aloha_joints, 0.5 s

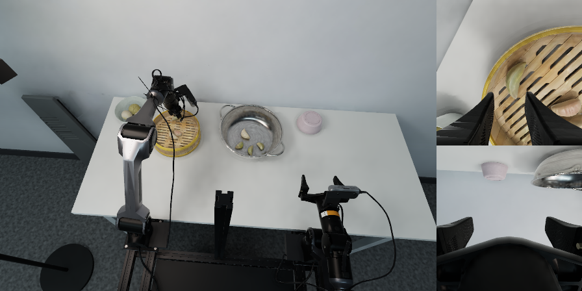R joints -1 2 -1 2 17 -4, 186 -297 187, 97 1 -25, -3 100 -4, 99. L joints -5 126 -107 -2 62 51, 502 264 102, 24 0 -97, -79 -58 -20, 31. Camera -188 26 981, 52 3 -86, 8 -100 1
[-0.094, 2.203, -1.873, -0.026, 1.081, 0.883, 0.31, -0.019, 0.041, -0.011, 0.027, 0.291, -0.066, 1.00]

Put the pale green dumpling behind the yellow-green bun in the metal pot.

[-0.091, 2.209, -1.866, -0.022, 1.078, 0.876, 0.30, -0.019, 0.041, -0.011, 0.027, 0.291, -0.066, 1.00]
